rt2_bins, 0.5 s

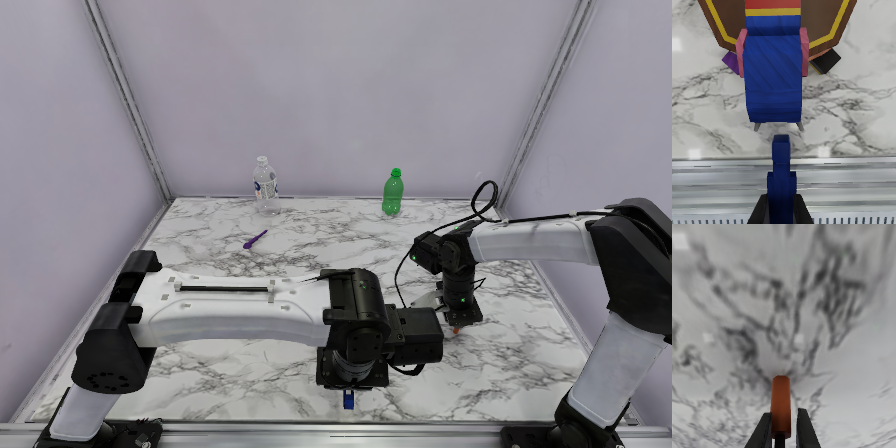R 234 -275 40, 2 -25 -97, 100 3 1, 11. L 77 -26 127, 24 1 -97, -2 -100 -2, 16. Camera -174 1 659, 77 -1 -64, 0 -100 1

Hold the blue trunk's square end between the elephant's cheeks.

0 126 115 140 78 128 127 228 128 128 128 128 128 128 255
